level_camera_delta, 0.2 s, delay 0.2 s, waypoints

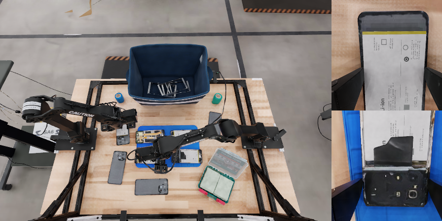R -34 906 152, -13 99 0, 4 0 100, 69. L -257 909 320, 0 99 17, 99 -2 11, 63. Camera 928, -1 91 42, 100 1 0

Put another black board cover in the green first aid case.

R499500501500501500491 L500504500500500500513
